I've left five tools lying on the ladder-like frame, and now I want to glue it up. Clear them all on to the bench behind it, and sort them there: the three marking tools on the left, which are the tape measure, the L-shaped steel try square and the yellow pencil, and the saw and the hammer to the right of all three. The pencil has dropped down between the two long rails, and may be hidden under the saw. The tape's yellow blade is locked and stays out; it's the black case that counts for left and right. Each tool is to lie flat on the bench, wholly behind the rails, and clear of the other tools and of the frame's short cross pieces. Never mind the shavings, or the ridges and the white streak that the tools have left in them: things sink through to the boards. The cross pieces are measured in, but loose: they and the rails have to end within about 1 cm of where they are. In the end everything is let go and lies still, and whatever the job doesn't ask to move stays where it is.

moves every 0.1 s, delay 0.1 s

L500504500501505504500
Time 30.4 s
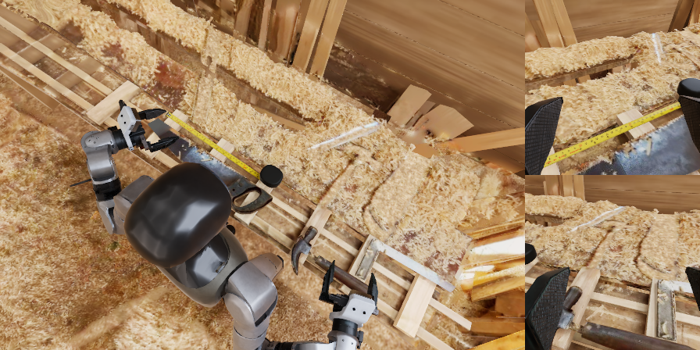C573 R551686255529530591595504469083e496689210 L443688343586527544548492412082e414694284

L499509500501511508500
L498516501502520516500
L497521501502525520500e473475519
L496525501502528523500e473471523
L497527499502529523500
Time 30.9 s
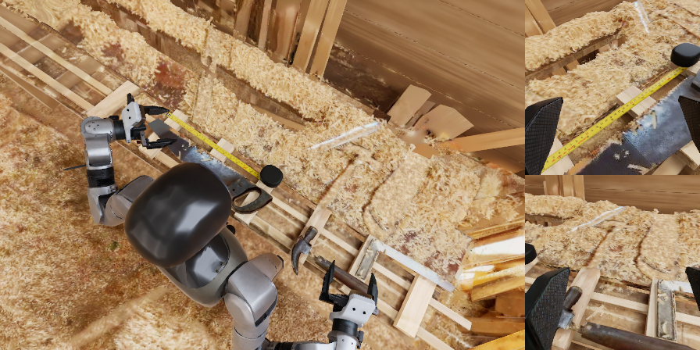C573 R551686255529530591595504469083e496689210 L443693344587544524526502404082e408689290

L497526501502529522500
L494528501502528524500
L493529501502529524500
L494530501502529523500
L493531502502529521500
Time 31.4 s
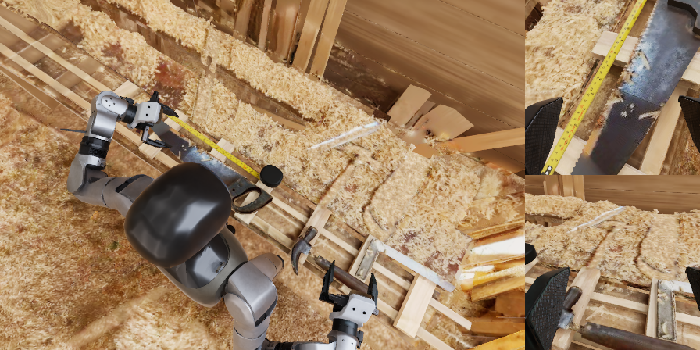C573 R551686255529530591595504469083e496689210 L441705344569572490481505402082e402676303

L492532503502529520500
L491531502501527517500
L491529502500525514500
L491522501500519510500
L491517500500514507500
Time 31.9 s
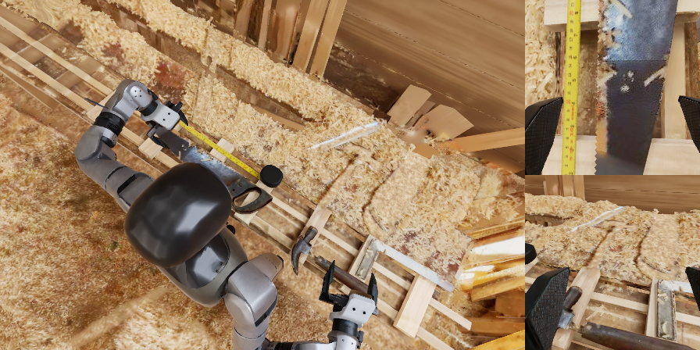C573 R551686255529530591595504469083e496689210 L440718346539587468440498420082e408671316

L493509500500507504500
L496502502501503502500
L498498503
L500496505
L500496505
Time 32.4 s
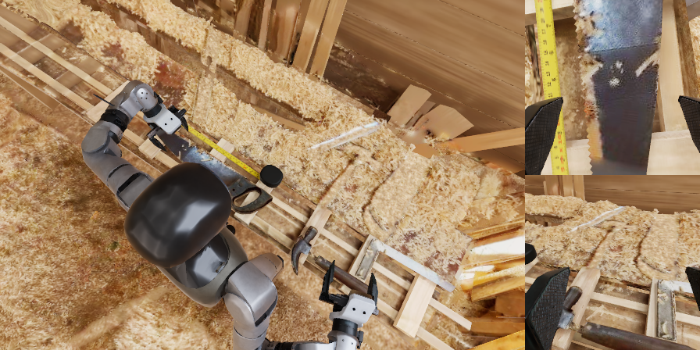C573 R551686255529530591595504469083e496689210 L438722344533587464435494425082e410671319

L500496505
L501496505
L501496506
L500496505
L500496505
L500496505
L501495506
L501495505
L501496506
L501496506
L500496506
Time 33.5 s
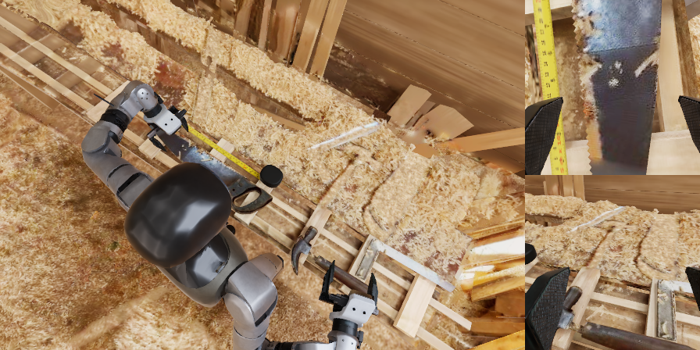C573 R551686255529530591595504469083e496689210 L438722344533588464434494425082e410671319

L500496505
L500496505
L500496505
L500496505
L501496504
L501496505
L501496504
L501496504
L501496504
L501496504
L501496504
L501501504
L501505504
L500508502
L499510500
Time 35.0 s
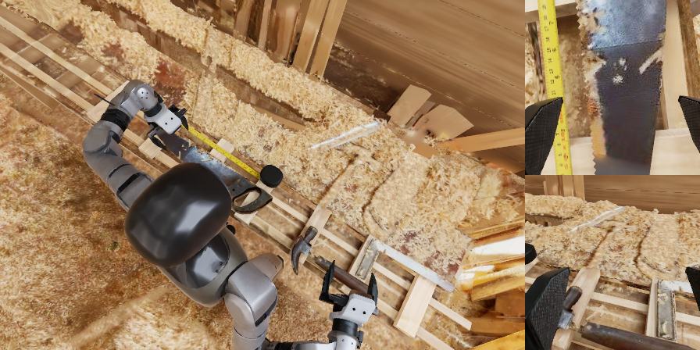C573 R551686255529530591595504469083e496689210 L438723345533588465435495424082e410671319

L499510500e502495504
L500509500e503494505
L500508499
L502507499
L501506501
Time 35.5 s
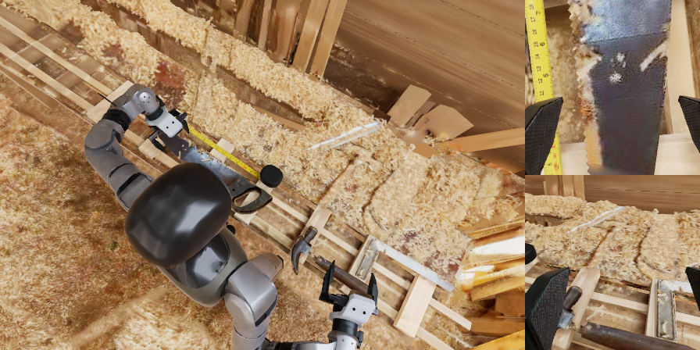C573 R551686255529530591595504469083e496689210 L438727345532588466435495425082e411671320

L501506501
L500506501e503496505
L500506501e503495505
L499505500
L500506499
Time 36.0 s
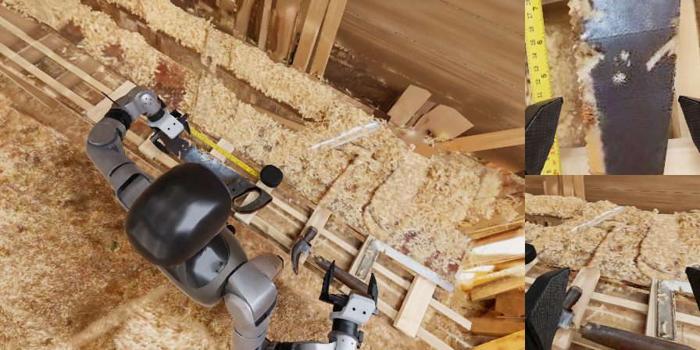C573 R551686255529530591595504469083e496689210 L438729344532588465434495425082e412671322

L501505500
L502506500
L500506501
L500506501
L500504501
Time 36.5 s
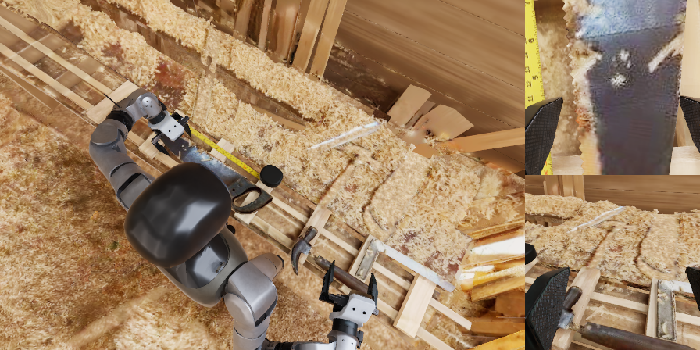C573 R551686255529530591595504469083e496689210 L438731344533588465434495425082e413672322

L500503501e502497503
Le502496503
hold
hold
L500498502
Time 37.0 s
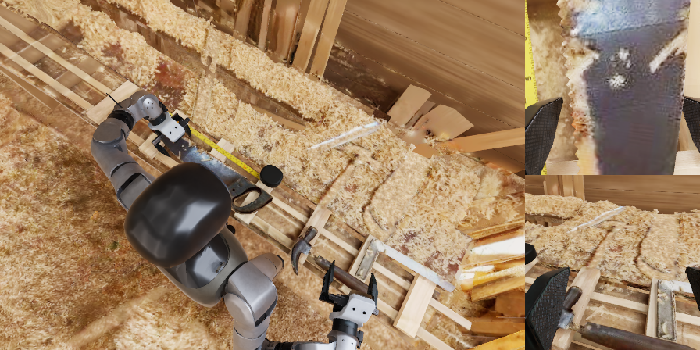C573 R551686255529530591595504469083e496689210 L438733344532588465434494425082e414672322

L500498503
L500498502
hold
hold
hold
L500500501500499500460
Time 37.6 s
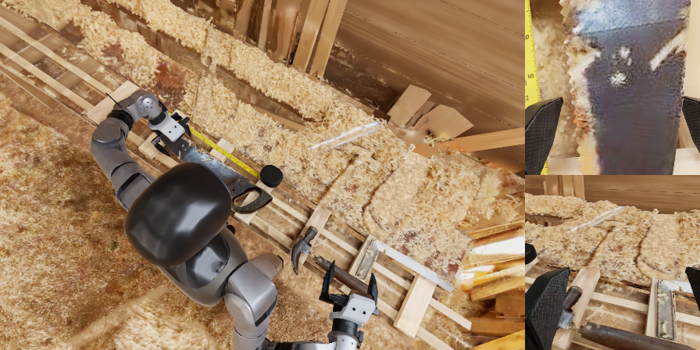C573 R551686255529530591595504469083e496689210 L438732344533588466434495425082e414672323

L500500501500499500460
L500500501500500501460
L500500500500500501460
L500500500500500501460
L500500500500500500460
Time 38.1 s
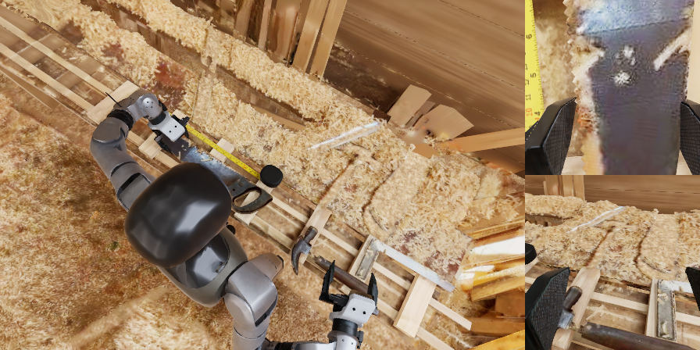C573 R551686255529530591595504469083e496689210 L438732344533588466435495425062e414671323

L500495500
L500489500500500498490
L503478500500500495490
L507470500501501492490
L509466499501502489490
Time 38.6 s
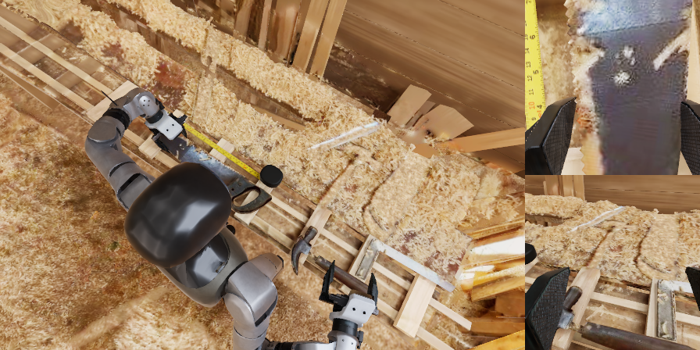C573 R551686255529530591595504469083e496689210 L437727344535588466435496424062e412668322

L511466498501502486490
L511468496501503484490
L511470496502503483490
L510476497502503485490
L508480498502503487490
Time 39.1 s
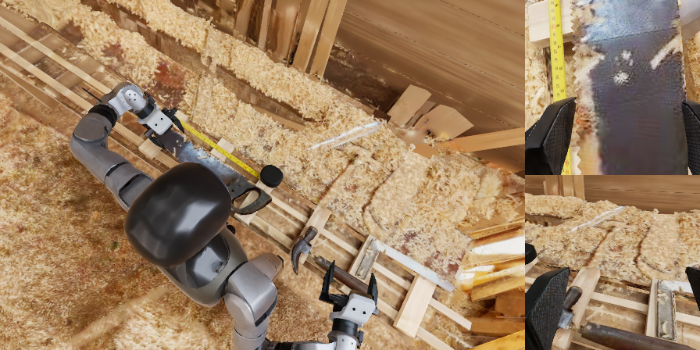C573 R551686255529530591595504469083e496689210 L439716342547581466434506425062e408662320

L506487500502502491490
L504492501502501495490e501495502
L503496502e502495503
L501498501
hold
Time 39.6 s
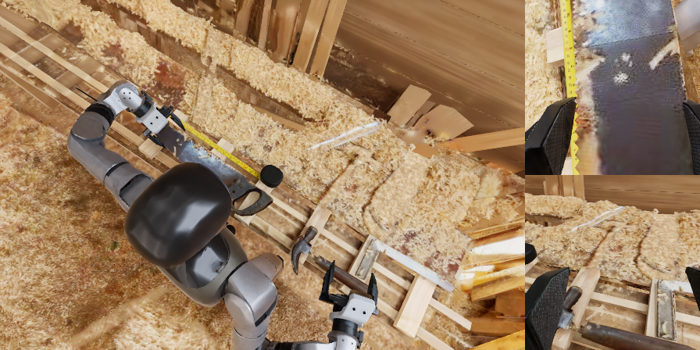C573 R551686255529530591595504469083e496689210 L440713342553577465433513427062e408660320

L501499501
L501498502
L501498502
L501498501
L501499501
L501499501
L501499502
L501499501
L501499501
L501499501
L501499501
L501499501
L501499501
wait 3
L506496499499500499490
L511493497497501498490
L523489495494501497490
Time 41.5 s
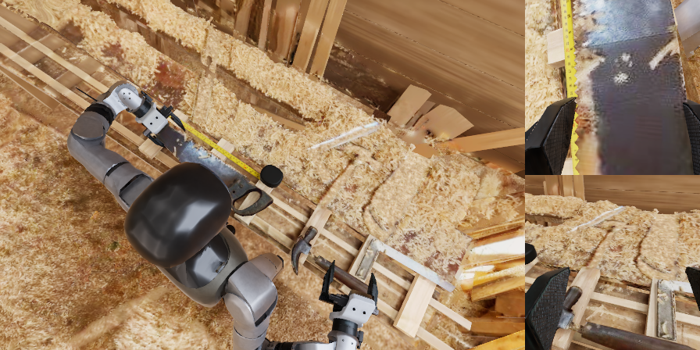C573 R551686255529530591595504469083e496689210 L441712341553577465433513427062e408660320

L532487494493501495490
L543488493491498495490
L548491493491496495490
L559495497491492495490
L564499498492490496490
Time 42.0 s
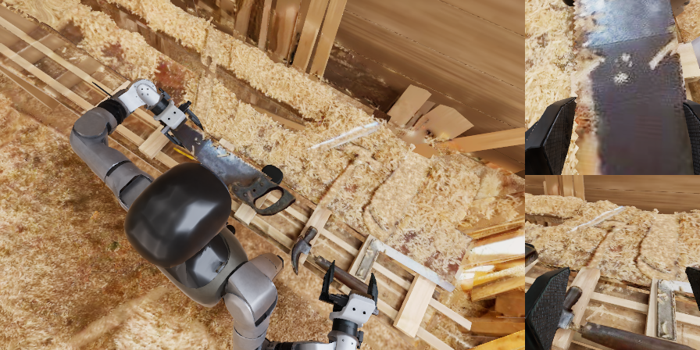C573 R551686255529530591595504469083e496689210 L457707340559569459435510424062e411660322

L571504499493487497490
L574507501494485499490
L578508499496484499490
L577508498498484499490
L576508496501485499490
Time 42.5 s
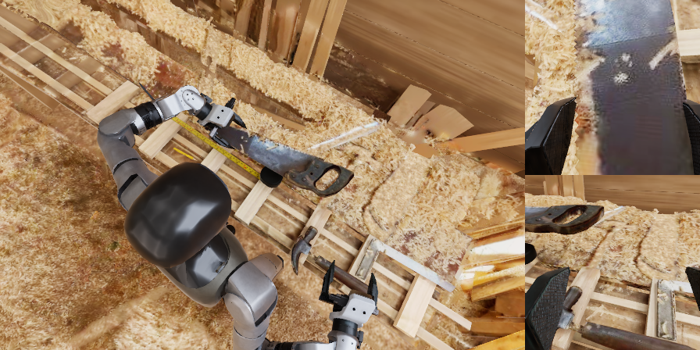C573 R551686255529530591595504469083e496689210 L492710341571563469456505410062e423670328

L577507495502486499490
L573507493503488499490
L568508493504489499490e556522497
L561511493505491499490e553519491
L558510493506492499490
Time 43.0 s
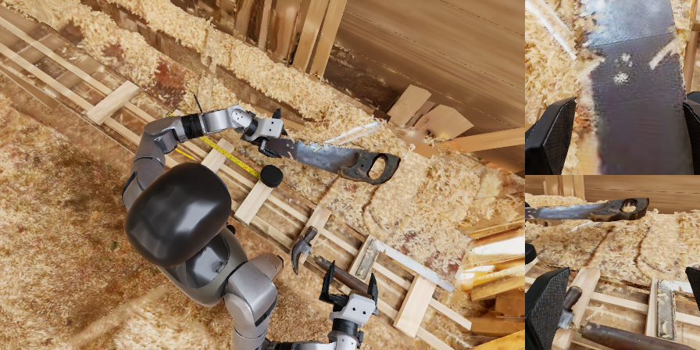C573 R551686255529530591595504469083e496689210 L522718336575564482474503403062e444680329

L557506494507494498490
L556507491507495498490
L547511491507497498490
L538512493507498498490
L525513496508500498490
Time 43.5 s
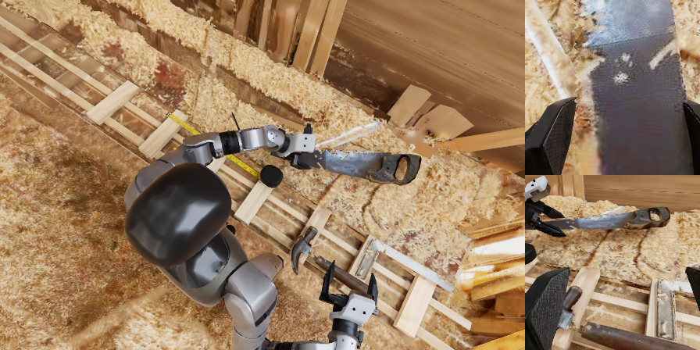C573 R551686255529530591595504469083e496689210 L539727333574567493485505401062e462684322

L516514497508502499490
L512510496507503499490
L508511495506503501490
L505510494505503503490
L504507494505504504490
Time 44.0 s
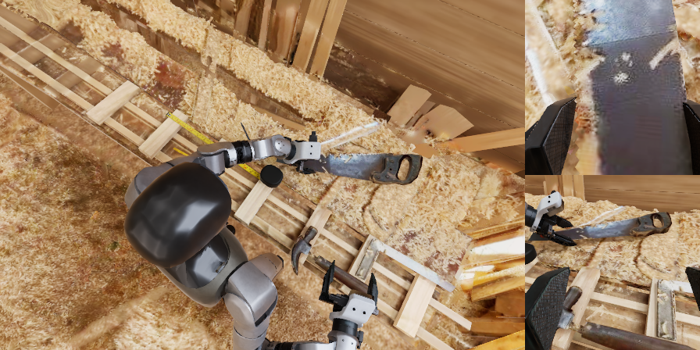C573 R551686255529530591595504469083e496689210 L542735333573568498488510401062e470684317

L505501495504504503490
L505498495504504501490
L505497494503504500490
L505497494503504500490
L505497494503504500490
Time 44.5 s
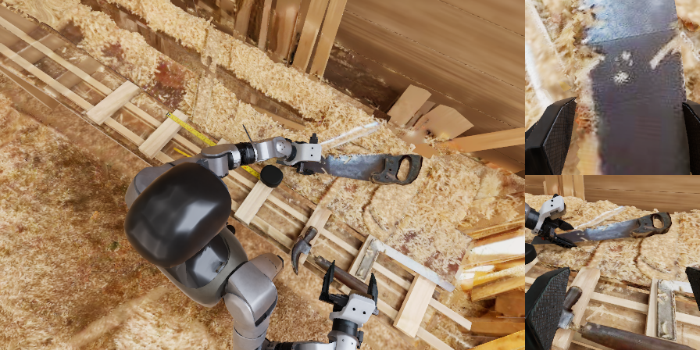C573 R551686255529530591595504469083e496689210 L542737333572570499488511401062e472683315

L505497494503504500490
L505497494503504501490
L505497494503504501490
L504497494503504501521
L504497493503504501521
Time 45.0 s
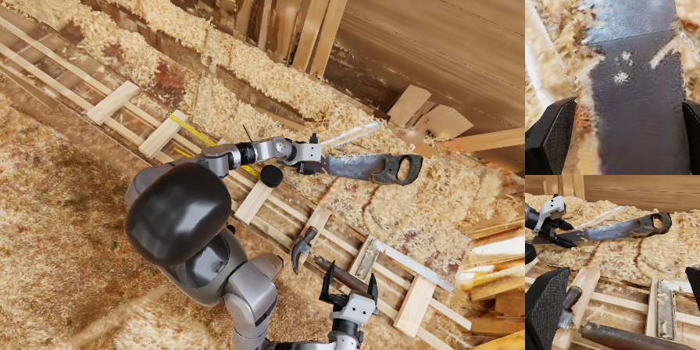C573 R551686255529530591595504469083e496689210 L542737333572570499488511401063e472683315

L505497493503504501518
L504498492503504501500
L504498493503504501500
L504498493503504501500
L504498493503505500500
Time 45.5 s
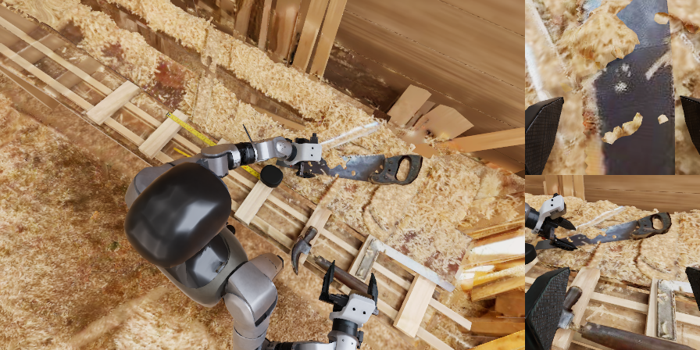C573 R551686255529530591595504469083e496689210 L542736333572570500488511401081e471683316

L503492494503505500500
L503486494503504501500
L502476494503504501500
L504468492502505500500
L504469493502504499500
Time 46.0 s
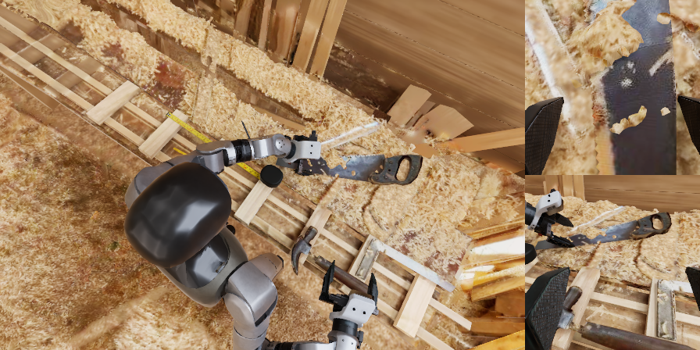C573 R551686255529530591595504469083e496689210 L541732335571571500488513402081e468683319

L505472491501504499500
L507480491501504499500
L506486494502503499500
L507490494502503498500
L507491494502504498500
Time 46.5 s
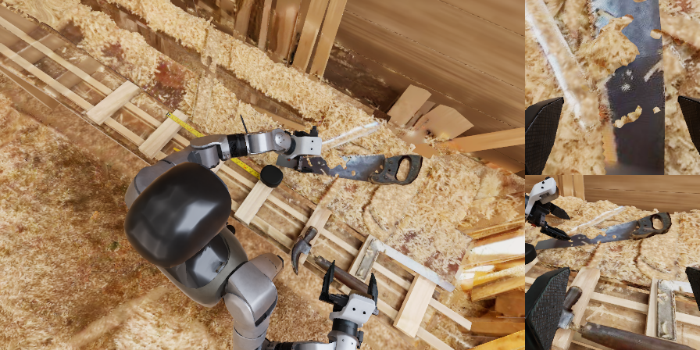C573 R551686255529530591595504469083e496689210 L540727334570571499487512402081e466682321

L506493495502503499500
L506493495502503499500
L506493495502503499500
L506493494502503499500
L506493494502503499500
L506493494502503499500
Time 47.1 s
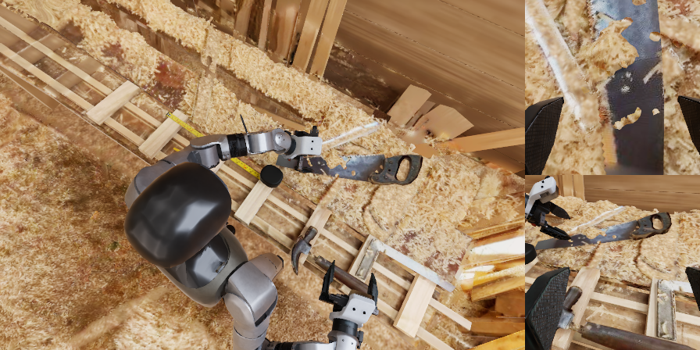C573 R551686255529530591595504469083e496689210 L540727334570571499487512402081e466682321

L507492494502504498500
L507492494502504498500
L506494495502503499500
L505495496502502499500
L504495496502502499500
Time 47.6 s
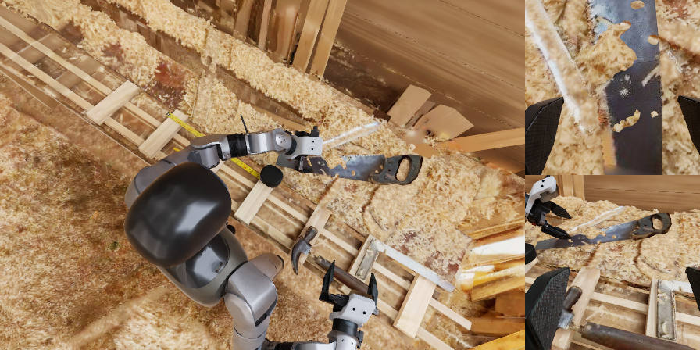C573 R551686255529530591595504469083e496689210 L541726333571571499486512402081e466682321

L504495496502503499500
L504495497502503499500
L503497497
L503497498
L503496498
L503497497
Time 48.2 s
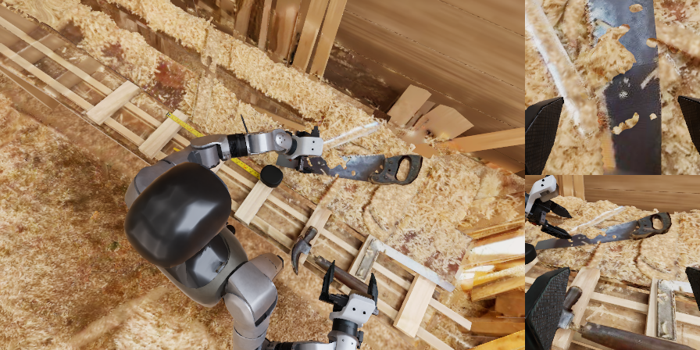C573 R551686255529530591595504469083e496689210 L541725333571570499486512402081e465682322

L503497497
L503497497
L503497497
L503496497
L491489498500498500460
L479482499498495499460
L459471500495490498460
L448463498493488497473
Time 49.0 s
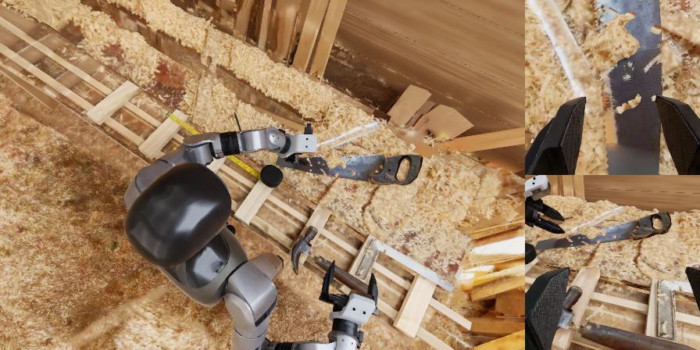C573 R551686255529530591595504469083e496689210 L533723335570571502494509401037e456684323

L437464499493489498486
L434469499493492499500
L429478502495496502500
L429483502497500503500
L428488502499505506500
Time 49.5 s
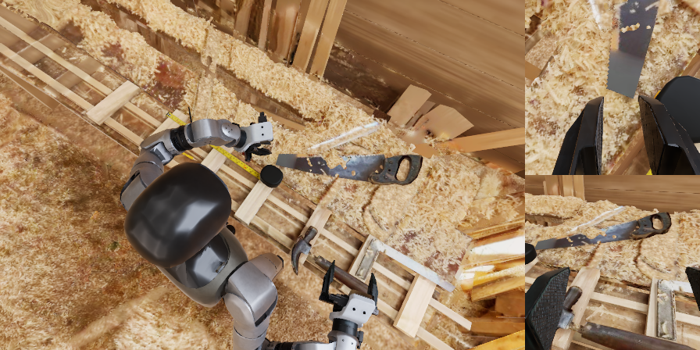C573 R551686255529530591595504469083e496689210 L500715337566575505508499400023e431683324

L429490502500509507500
L430492503502515510500
L431494505504520511500
L437498508508523512500e469459481
L441501511510524513500e479472481
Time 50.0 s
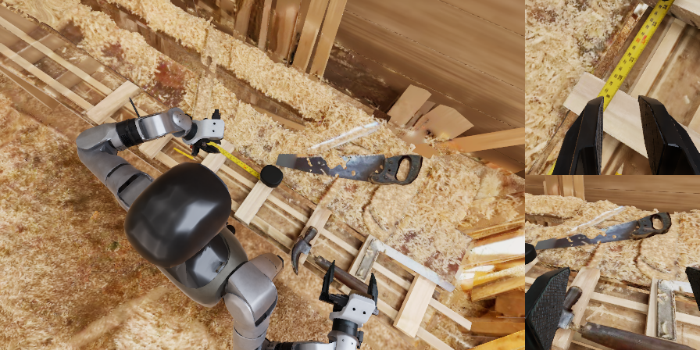C573 R551686255529530591595504469083e496689210 L468716337551586493492496400023e408667319

L453506513511523512500
L459511513511520512500
L465517510510518511500
L465521507508516511500
L470519505506514510500
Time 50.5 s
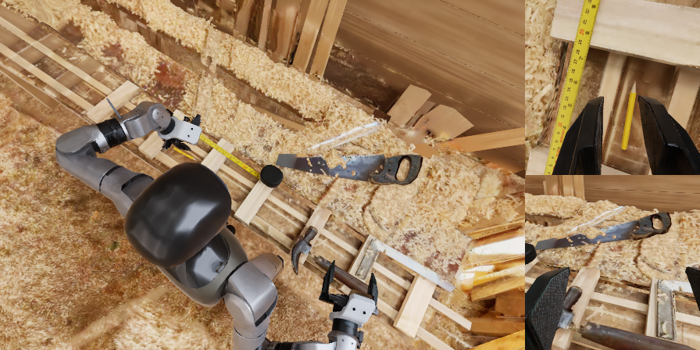C573 R551686255529530591595504469083e496689210 L448721340533594491461505408023e403660314

L473517503504511509500
L482511501503507507500
L489507500501503505500
L493503499500501503500
L495502500
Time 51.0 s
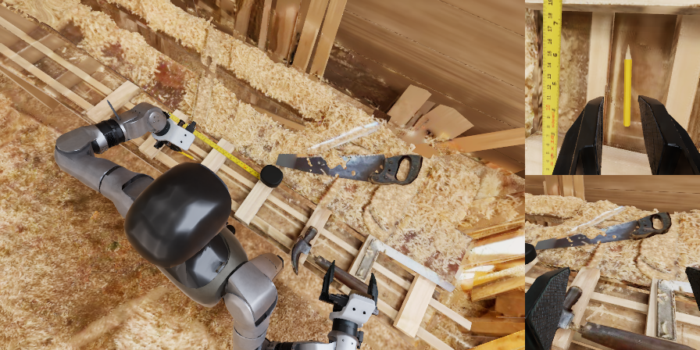C573 R551686255529530591595504469083e496689210 L443725340526596491452505412023e403660313

L495502501
L495501501
L495501500
L495501500
L496501501
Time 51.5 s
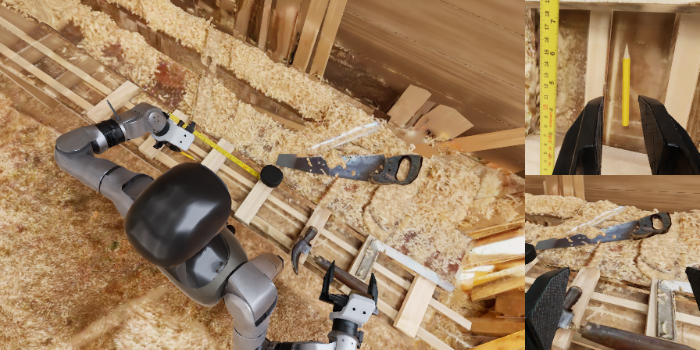C573 R551686255529530591595504469083e496689210 L442725340526596491452505412023e403660313

L496501501
L496501500
L496501500
L496501500
L496501500
L496501501
L496501501
L496501501
L496501501
L497501501
L497501501
L497501501
L496501501
L496501500
L497501500
L498501501
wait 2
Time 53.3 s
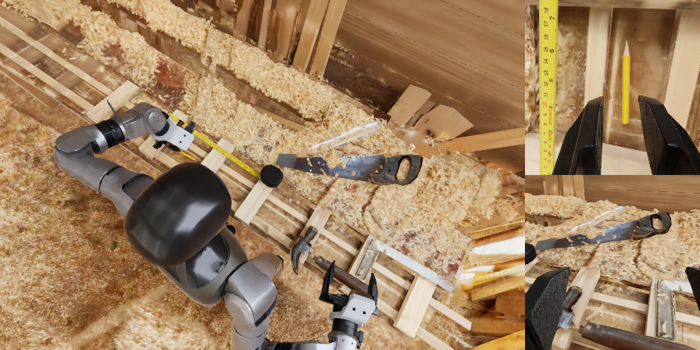C573 R551686255529530591595504469083e496689210 L442725341525596492452505412023e403659313

L498501500
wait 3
L498504498501500501495
L498508497501500501495
L499511496
L500512496
